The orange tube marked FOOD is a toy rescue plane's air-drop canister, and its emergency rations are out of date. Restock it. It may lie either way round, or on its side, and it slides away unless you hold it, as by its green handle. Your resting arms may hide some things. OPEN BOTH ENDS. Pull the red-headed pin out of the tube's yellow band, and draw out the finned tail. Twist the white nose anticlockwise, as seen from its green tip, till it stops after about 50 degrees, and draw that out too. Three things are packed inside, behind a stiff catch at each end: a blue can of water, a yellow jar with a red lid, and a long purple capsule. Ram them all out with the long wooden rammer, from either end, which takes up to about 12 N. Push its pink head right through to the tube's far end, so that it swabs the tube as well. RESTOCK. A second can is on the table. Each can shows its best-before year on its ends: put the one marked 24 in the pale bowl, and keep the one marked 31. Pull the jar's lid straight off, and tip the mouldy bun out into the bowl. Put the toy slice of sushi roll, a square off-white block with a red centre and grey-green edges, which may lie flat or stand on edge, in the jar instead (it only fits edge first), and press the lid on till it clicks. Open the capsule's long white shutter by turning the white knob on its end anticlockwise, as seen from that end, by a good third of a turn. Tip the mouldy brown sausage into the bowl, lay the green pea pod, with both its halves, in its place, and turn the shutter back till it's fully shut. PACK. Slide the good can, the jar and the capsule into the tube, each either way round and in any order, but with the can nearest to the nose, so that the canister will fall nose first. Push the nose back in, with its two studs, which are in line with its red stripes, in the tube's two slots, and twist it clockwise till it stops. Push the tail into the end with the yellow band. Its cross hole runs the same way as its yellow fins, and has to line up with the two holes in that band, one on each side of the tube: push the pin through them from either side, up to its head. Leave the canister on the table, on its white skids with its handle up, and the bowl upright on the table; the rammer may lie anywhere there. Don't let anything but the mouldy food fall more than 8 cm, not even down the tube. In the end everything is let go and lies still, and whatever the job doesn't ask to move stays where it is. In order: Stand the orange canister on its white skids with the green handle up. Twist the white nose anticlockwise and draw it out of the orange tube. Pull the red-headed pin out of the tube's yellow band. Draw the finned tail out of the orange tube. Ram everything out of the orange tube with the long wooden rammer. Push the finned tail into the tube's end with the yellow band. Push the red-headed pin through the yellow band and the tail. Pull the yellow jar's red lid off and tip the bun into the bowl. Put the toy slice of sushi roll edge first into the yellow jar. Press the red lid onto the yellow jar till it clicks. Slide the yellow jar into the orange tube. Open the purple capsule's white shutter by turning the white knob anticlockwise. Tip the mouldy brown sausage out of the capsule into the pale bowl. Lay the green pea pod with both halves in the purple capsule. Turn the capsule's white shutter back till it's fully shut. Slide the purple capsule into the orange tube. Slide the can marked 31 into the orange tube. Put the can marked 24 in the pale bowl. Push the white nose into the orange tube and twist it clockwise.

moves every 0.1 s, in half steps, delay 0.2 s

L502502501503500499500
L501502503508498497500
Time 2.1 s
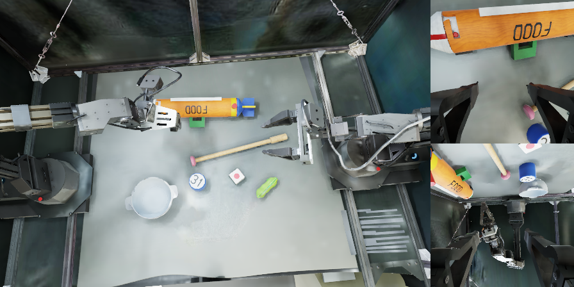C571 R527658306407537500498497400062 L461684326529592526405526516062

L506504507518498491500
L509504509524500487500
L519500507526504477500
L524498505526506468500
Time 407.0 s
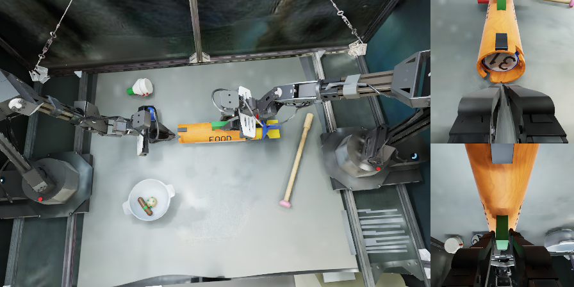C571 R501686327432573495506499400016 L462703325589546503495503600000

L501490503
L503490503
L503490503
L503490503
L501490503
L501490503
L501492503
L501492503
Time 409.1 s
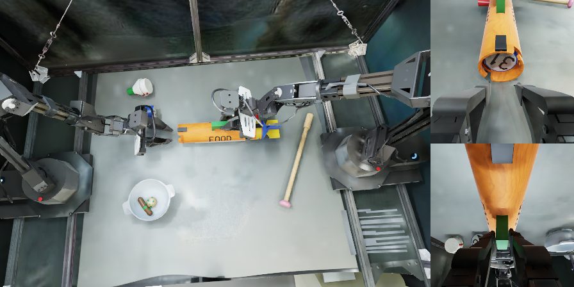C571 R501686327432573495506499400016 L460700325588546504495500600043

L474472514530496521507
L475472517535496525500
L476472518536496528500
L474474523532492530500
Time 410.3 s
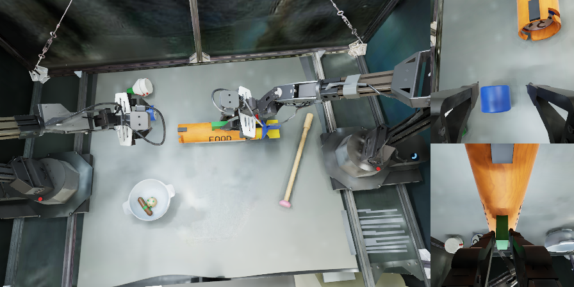C571 R501686327432573495506499400016 L443688338546580539498458591060

L490486526477486536500
L491490524474486532500
L492492523470488530500
L494496522468490527500
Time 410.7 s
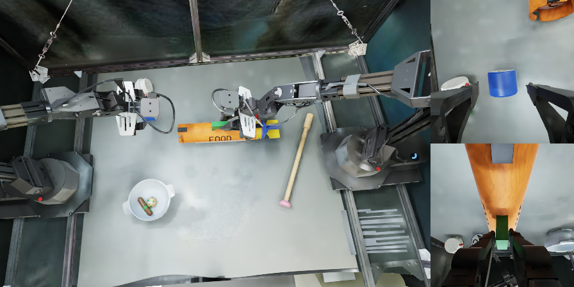C571 R501686327432573495506499400016 L440687341523593529499470595060

L495498520466490526500
L499502517471492520500
L502504514476494513500
L504504511482498509500
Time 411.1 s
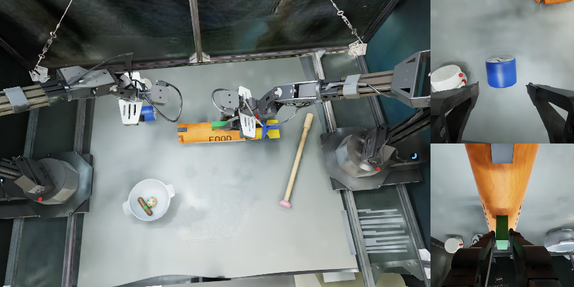C571 R501686327432573495506499400016 L437689343505599510497490599060

L506504511489498506500
L506506511491498505500
L508502512
L508498510
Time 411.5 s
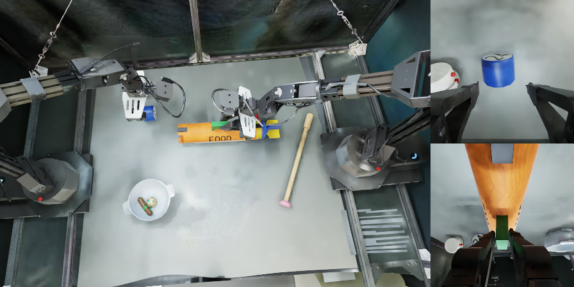C571 R501686327432573495506499400016 L437691343499600500496500600060

L508496510
L508492510
L508492510
L508492510
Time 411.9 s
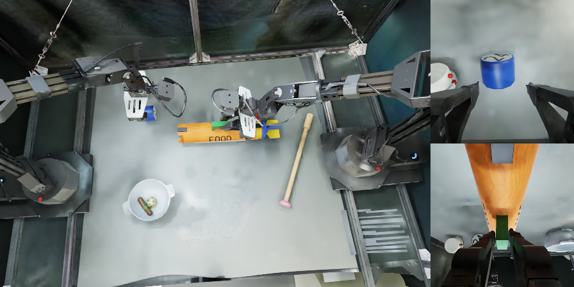C571 R501686327432573495506499400016 L437692343498600499495501600060

L508492510
L508492510
L508492510
L507494510
L504496506
L504496506
L504496506
L503496503
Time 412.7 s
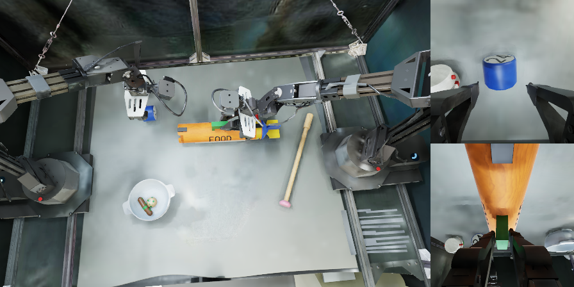C571 R501686327432573495506499400016 L438691344499600499495501600060

L503496503
L503496503
L503498503
L503496503
L503496503
L503498503
L503498503
L503496503
L505504504501498498500
L506514507501494498500
L507528508501492498500
L505532504500492500500
L502532501500494500500
L498526499
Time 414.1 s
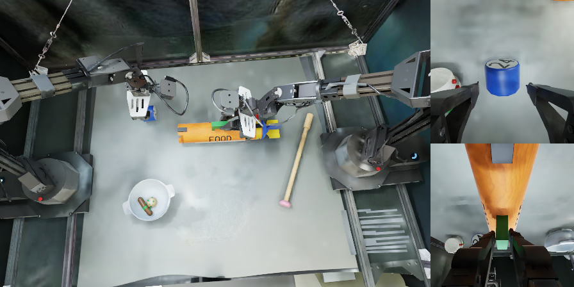C571 R501686327432573495506499400016 L439695345500600500492500600060

L498522499
L496520498
L495520497
L495520497
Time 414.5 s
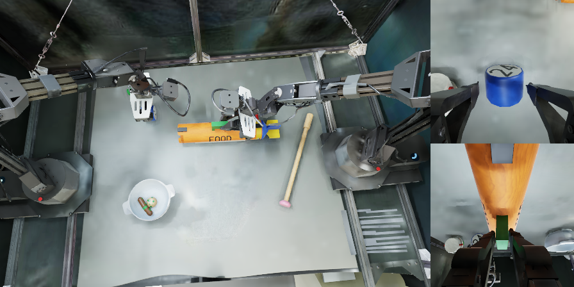C571 R501686327432573495506499400016 L439699346500600500492500600060

L495518497
L495514497
L495512497
L495508497
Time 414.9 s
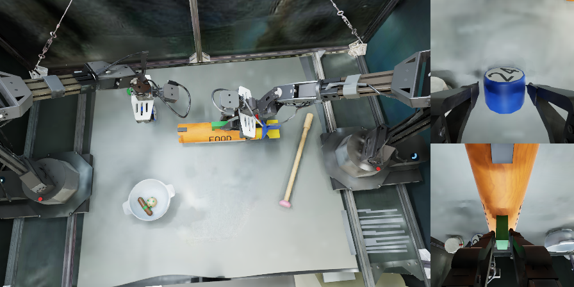C571 R501686327432573495506499400016 L439701346500600500492500600060

L495504497
L495504497
L495502497
L495502497
